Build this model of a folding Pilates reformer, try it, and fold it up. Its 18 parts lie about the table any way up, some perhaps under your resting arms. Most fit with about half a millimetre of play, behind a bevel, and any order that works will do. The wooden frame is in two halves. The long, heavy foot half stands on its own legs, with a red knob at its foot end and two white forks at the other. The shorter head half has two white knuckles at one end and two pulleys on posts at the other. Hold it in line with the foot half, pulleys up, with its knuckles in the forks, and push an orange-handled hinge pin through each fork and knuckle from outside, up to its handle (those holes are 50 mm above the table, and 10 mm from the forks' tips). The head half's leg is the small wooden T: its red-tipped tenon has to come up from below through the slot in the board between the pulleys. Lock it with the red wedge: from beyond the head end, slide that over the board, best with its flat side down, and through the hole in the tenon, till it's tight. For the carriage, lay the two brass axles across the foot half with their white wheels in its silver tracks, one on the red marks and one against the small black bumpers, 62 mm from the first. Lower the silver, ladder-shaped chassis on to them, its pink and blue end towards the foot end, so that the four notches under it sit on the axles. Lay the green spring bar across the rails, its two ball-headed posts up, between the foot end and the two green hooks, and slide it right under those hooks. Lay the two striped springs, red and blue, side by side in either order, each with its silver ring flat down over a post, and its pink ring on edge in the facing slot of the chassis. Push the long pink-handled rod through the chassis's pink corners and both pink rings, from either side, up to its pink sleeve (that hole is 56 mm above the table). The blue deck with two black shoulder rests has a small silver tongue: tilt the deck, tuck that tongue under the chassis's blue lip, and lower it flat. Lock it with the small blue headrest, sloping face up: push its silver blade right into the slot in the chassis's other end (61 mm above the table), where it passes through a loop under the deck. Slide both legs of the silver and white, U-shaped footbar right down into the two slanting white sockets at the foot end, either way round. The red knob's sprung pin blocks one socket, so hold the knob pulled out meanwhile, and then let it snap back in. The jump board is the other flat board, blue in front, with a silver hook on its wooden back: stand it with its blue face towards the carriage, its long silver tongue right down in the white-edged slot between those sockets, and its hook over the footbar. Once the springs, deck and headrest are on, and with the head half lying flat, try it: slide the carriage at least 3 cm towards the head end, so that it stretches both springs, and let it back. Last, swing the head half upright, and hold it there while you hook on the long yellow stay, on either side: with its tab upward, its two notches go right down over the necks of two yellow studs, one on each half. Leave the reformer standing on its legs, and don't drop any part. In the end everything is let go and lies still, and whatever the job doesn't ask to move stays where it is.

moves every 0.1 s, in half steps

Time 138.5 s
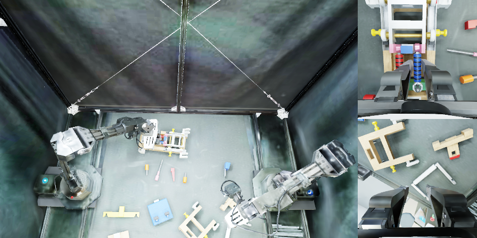C564 R562765267483598490413480454029 L484795360528596497490500400013

L499514496
L500514497
L497514497
L500500500
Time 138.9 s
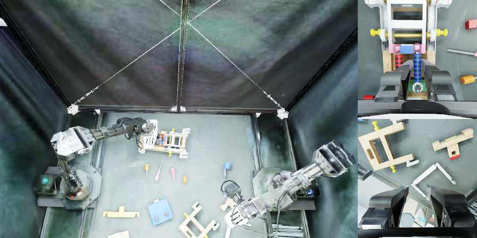C564 R562765267483598490413480454029 L484795360529596497490500400013

L500500500
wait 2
L500502503500500500514
L501502501500500500512
L501500501501500499509
hold
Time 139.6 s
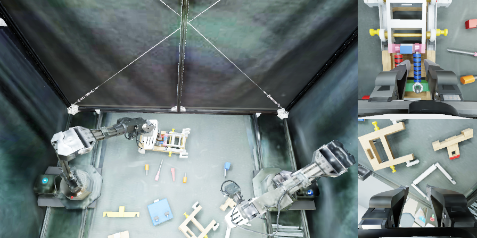C564 R562765267483598490413480454029 L484796360528596497490500400023

hold
hold
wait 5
L494488497
L492476500
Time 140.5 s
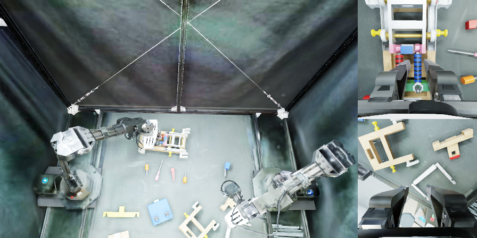C564 R562765267483598490413480454029 L484795360529596498490500400023

L486456497501504501500
L480440494501508501500
L489450483504520504500
L500470472507534504500
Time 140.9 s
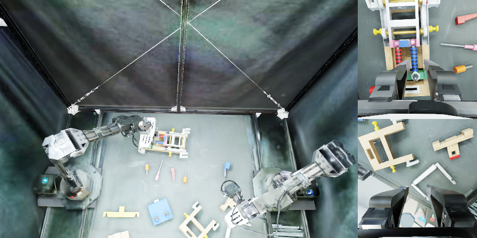C564 R562765267483598490413480454029 L481787358527596496482501402023

L509490463508542506500
L516500456508544506500
L517504455507544504513
L514506458507544504513
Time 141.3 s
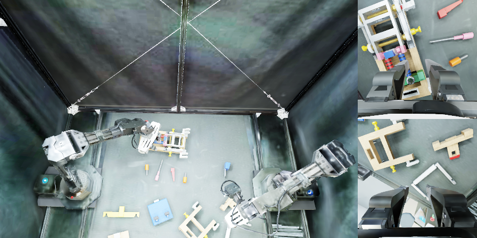C564 R562765267483598490413480454029 L482787351523597494457505410032

L511510458508544506508
L511512458508544506500
L510512456508546506500
L507514456507544507500
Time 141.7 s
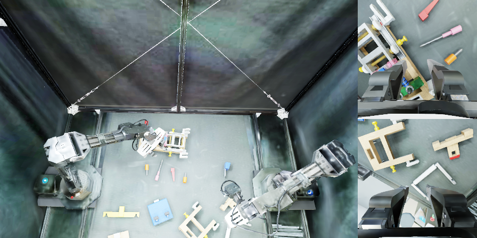C564 R562765267483598490413480454029 L484788344519598493434508425036

L504516456507544507500
L504518456506546508500
L501516456504546507500
L503514458506546506500
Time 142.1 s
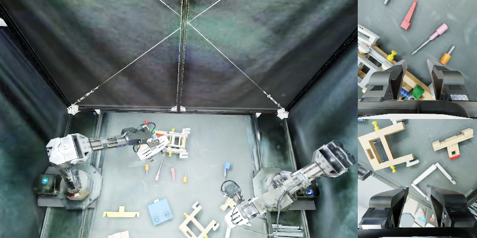C564 R562765267483598490413480454029 L484790337514599492416508446036

L501512459506544506500
L500514458507544507500
L499514459506546508500
L497514458504546507500
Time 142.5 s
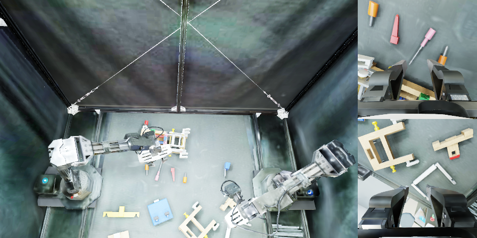C564 R562765267483598490413480454029 L484791330509599492404506471036

L499514462504544507500
L497514460506546506500
L496514462506546506500
L497514460506546506500
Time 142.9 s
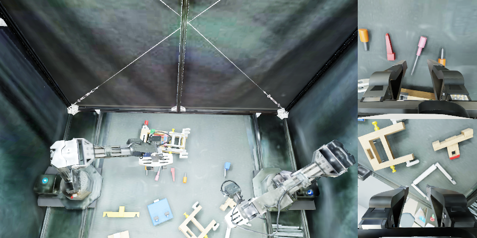C564 R562765267483598490413480454029 L483793324505600493400505499036

L493518462504542507500
L492520466504538507500
L493516476504530507500
L494520486503518506500
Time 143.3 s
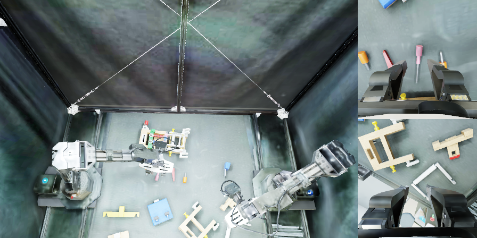C564 R562765267483598490413480454029 L482795319501600494402502519036

L497522492501510504500
L497524494500506503500
L497524494
L497524494
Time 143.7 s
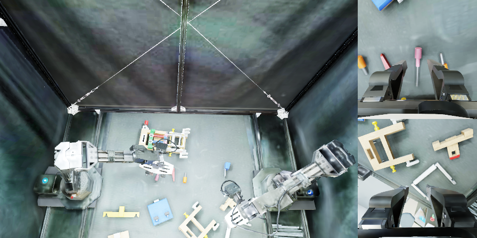C564 R562765267483598490413480454029 L482797318500600494402501522036

L499522493
L499516493
L499512493
L500508494
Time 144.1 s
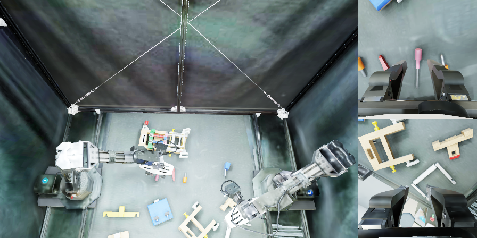C564 R562765267483598490413480454029 L482799318500600494402501522036

L500506494
L497508494
L500506494
L499506496
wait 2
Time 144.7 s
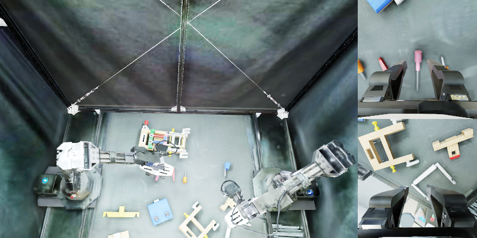C564 R562765267483598490413480454029 L482800317499600494403500523036

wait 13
L500516500500502500500
L500534497
L499540499
L500538497
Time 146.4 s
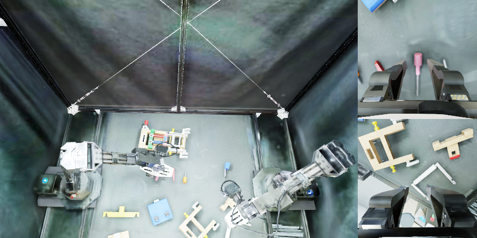C564 R562765267483598490413480454029 L482805317499600494403500523036

L499526499
L499516499
L500508497
L500504497
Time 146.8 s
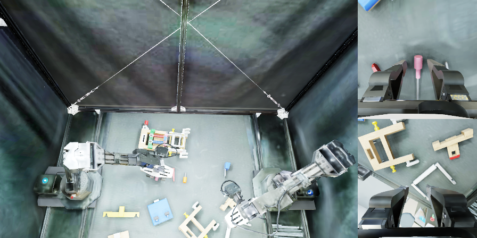C564 R562765267483598490413480454029 L482807317499600495403500523036

hold
L497502497
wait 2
L500500500501502501469
L500500500501502501469
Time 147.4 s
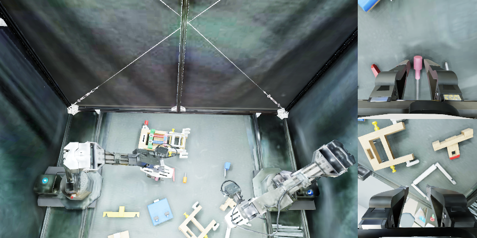C564 R562765267483598490413480454029 L482808317499600495403500524019

L501500499500500500482
L500500500500500500492
L500500500500500500492
L501500501500500500492
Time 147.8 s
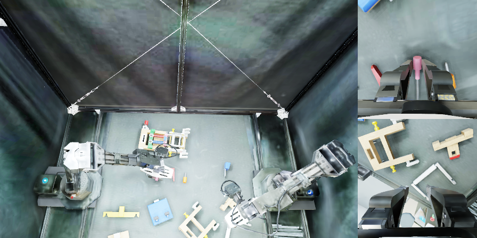C564 R562765267483598490413480454029 L482808317499600495403500524014

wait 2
L503492500
L503484500
L501468501
L504454501
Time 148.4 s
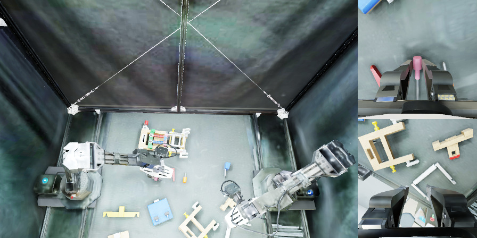C564 R562765267483598490413480454029 L481806317497600494403498524014

L506444503
L507442501
L507458501
L507474501
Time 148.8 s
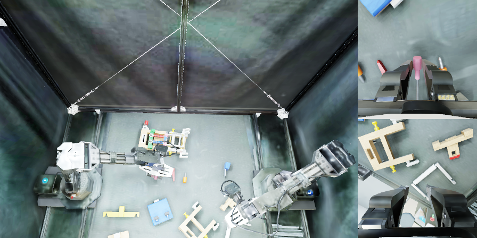C564 R562765267483598490413480454029 L481800317497600494403498525014

L508484503
L506486503
L504492501
L504494501
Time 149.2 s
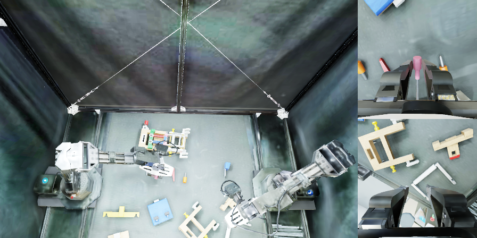C564 R562765267483598490413480454029 L481798317498600495403500524014

hold
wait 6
L510490504499494487490
L517480508497488475490
L518474516496484467490
